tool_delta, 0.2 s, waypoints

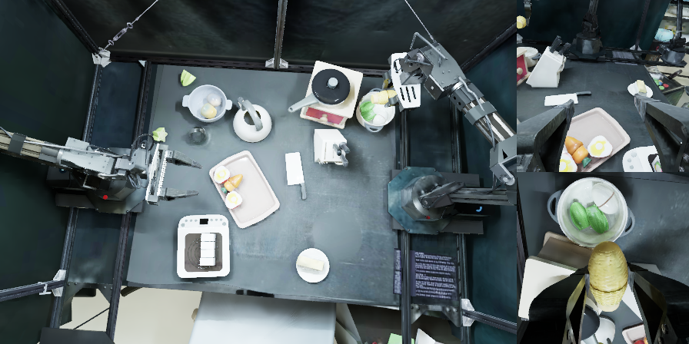R 361 875 394, -1 100 -1, 12 0 -99, 33. L -153 827 154, 99 9 -12, -10 -16 -98, 62. Camera 1057, 0 98 20, 100 0 0

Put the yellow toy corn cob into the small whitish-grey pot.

R522489542498501502490 L500500500500500500500
